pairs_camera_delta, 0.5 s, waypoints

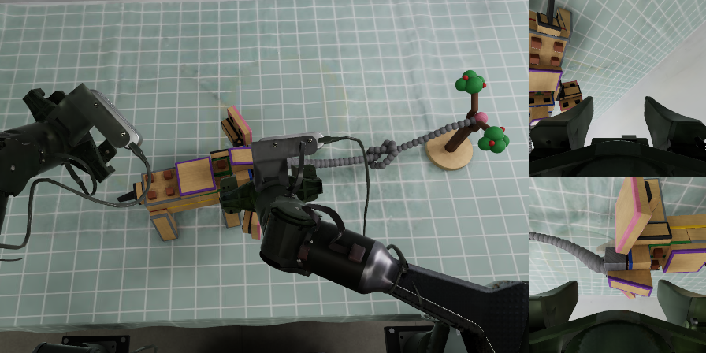R 0 1 694, -13 -29 95, -98 15 -9, 88. L -245 -74 650, 16 -29 94, -65 -75 -13, 60. Camera 856, 0 -38 -93

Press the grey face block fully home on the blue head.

R: position x=-8 y=+11 z=+20 rotation rx=+0.5 ry=+0.5 rz=-2.1 grip=+1 | L: position x=+0 y=+0 z=+0 rotation rx=-0.1 ry=+0.0 rz=+0.0 grip=+1
